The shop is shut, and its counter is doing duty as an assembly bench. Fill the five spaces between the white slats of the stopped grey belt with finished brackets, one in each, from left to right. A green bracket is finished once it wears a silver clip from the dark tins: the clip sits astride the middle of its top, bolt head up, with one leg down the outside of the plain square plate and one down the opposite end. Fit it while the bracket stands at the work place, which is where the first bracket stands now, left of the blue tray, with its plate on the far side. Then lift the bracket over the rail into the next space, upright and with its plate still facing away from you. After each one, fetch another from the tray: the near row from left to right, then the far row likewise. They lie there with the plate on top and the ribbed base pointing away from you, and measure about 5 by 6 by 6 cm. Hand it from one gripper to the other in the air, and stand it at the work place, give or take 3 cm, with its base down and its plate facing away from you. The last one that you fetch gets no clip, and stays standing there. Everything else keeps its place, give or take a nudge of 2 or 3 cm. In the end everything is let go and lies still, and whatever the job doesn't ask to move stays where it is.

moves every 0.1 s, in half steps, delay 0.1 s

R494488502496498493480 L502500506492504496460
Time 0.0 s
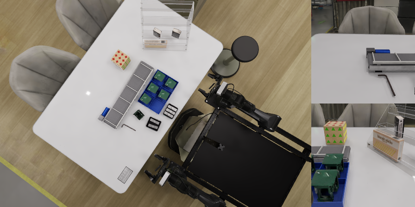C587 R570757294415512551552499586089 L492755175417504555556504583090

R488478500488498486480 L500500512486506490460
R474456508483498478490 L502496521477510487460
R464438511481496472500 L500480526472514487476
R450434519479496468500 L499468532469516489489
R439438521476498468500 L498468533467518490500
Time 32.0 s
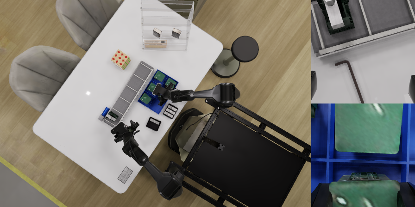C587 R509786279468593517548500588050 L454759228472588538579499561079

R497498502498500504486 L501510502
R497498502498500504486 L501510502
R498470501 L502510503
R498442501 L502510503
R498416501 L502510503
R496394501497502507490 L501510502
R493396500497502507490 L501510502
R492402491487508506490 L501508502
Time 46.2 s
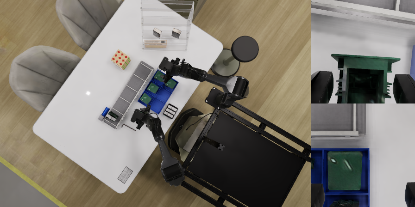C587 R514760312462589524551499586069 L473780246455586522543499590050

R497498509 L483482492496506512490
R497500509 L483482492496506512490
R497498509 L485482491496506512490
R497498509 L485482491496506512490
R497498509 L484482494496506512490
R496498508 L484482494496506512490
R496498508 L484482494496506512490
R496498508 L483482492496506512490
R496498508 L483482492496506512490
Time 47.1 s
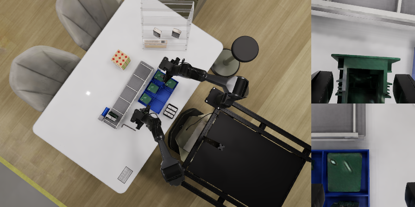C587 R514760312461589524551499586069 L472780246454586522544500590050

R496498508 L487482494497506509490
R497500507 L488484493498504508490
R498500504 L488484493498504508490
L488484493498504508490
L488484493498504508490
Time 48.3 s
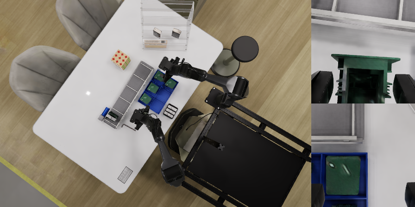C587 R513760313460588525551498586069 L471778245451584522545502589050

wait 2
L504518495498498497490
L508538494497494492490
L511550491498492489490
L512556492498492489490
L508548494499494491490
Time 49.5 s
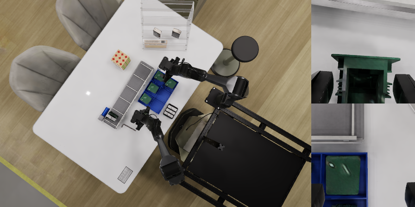C587 R513760313460588525551498586069 L472787243454587520543502590050

L501514497499498498514
L501512497499498498514
L502512496499498498511
L502514496
L502514496
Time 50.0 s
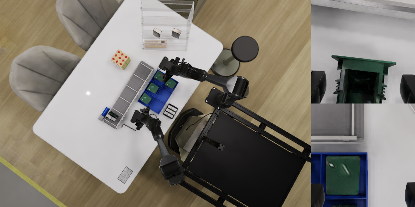C587 R513760313460588525551498586069 L472787244454586520543502590063

L503512498
L502512496
L518488491
L532464484
L543442474496498498500
L553432472495500496500
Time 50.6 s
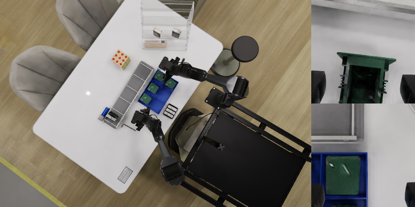C587 R513760313460588525551498586069 L473783242453586520543502590063

L548454478494516494500
L539478484494530494500
L532502486493540493500
L528514491493544493500
L526518495494546494500
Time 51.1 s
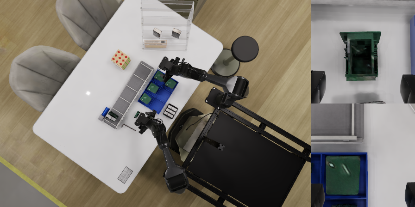C587 R513760313460588525551498586069 L480774239458587525557504582063

L525518498496546493500
L526518500496546493500
L527516501496546493500
L527516501498546494500
L528516503498546494500
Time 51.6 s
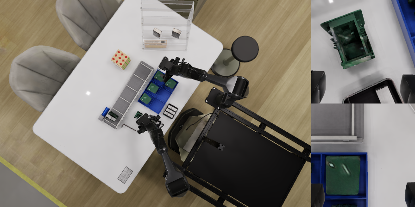C587 R513760313460588525551498586069 L484776236471590532581506558063

L531516499496546491468
L532518498495546489468
L534516497495544489482
L536518496497544488500
L534518497497544488500
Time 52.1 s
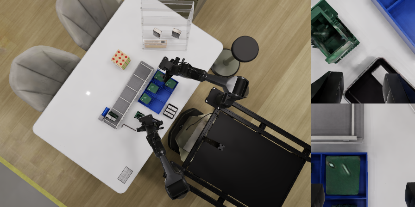C587 R513760313460588525551498586069 L488777235485592535597506526033

L533518500496544486500
L534518501496544486500
L535520503495542484500
L535518506496542483500
L535516506497538485500
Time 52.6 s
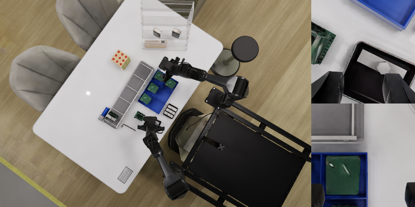C587 R513760313460588525551498586069 L493778232500594533600503491033

L529514507499526484500
L529512507499524484500
L530512506499524484500
L532512508499524484500
L532512508498522482500
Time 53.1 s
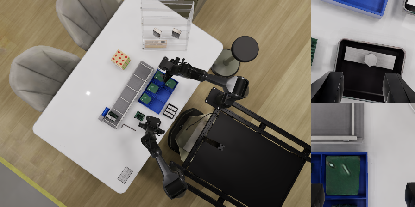C587 R513760313460588525551498586069 L496779230509595529594501467033

L532512508498520482500
L527512508498512482500
L524512511499504484500
L523510513501496483500
L522510512501494483500
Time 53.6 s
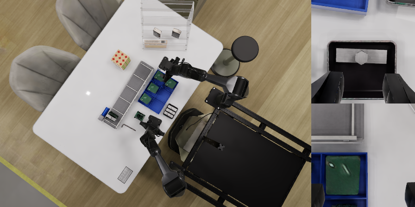C587 R513760313460588525551498586069 L497779230513596526589500454033

L522510512501494483500
L522510512501494483500
L522510512501494483500
L523510513501494483500
L518506512500494486500
L517504511501494487500
L517504511501496487500
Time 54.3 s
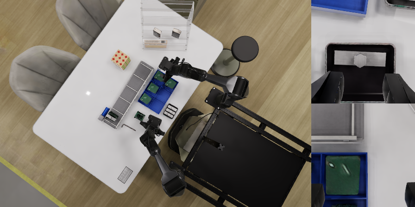C587 R513760313460588525551498586069 L497780230515595526589498455033

L517504511501496487500
L517506511501496487500
L517504511501494487500
L515504509502494489500
L515504509502494489500
L515504509502496489500
L517504508500496488500
L517504508500496488500
L519524518502496489500
L521544529504496492500
L521554532504494492500
L523558528504494492500
L524550522502494492500
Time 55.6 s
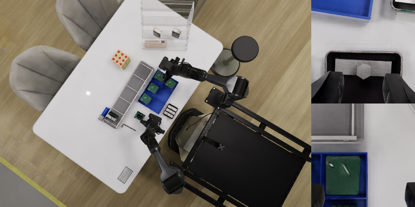C587 R513760313460588525551498586069 L498785233514595527589499455033

L524544518502494492500
L520530513501494490500
L518520510501494490500
L519512507501496490473
L519510507501496490473
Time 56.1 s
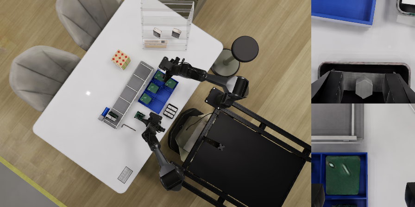C587 R513760313460588525551498586069 L498790235514595528590500456026

L519510507501496490487
L518510505501494490493
L518510505501494490493
L518510505501494490493
L518482505502496492490
L518454505502496492490
L516416506502496492490
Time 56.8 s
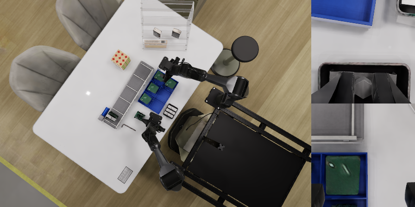C587 R513760313460588525551498586069 L499789235514595528590500456014

L513388508503496493490
L483404511504496499490
L459430510507496503490
L447454511508496504490
L438474515510494508490
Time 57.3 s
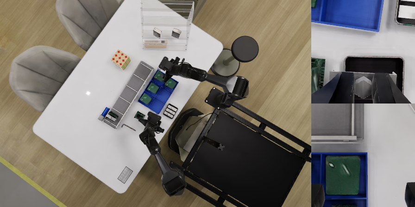C587 R513760313460588525551498586069 L494772236511595530590504456014

L440490518509496511490
L447500521510496508490
L453502524510496508490
L462500523511496505490
L471498521511496505490
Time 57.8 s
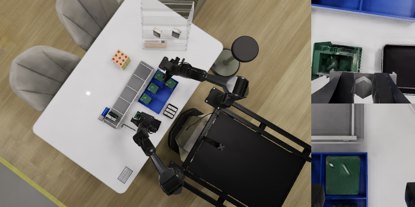C587 R513760313460588525551498586069 L482770237502594533589513457014

L475496521509496503490
L477496520508498502490
L479496519508498502490
L481496518510496501490
L483496518510496501490
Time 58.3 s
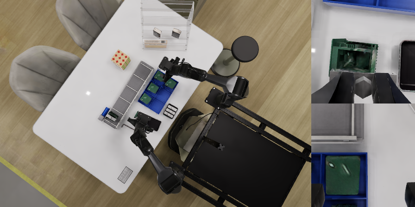C587 R513760313460588525551498586069 L477770237498594534588517457014

L482496519510496501490
L489494519510496501490
L493494519509496499490
L498494518509496499490
L499494517508496497490
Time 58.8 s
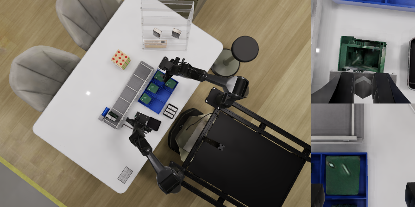C587 R513760313460588525551498586069 L475771237497594535588519457014

L499496517508496497490
L499496517508496497490
L499496517508496497490
L499496517508496497490
L499494517508496497490
L501494516508498497490
L503496512505498497490
L504496509
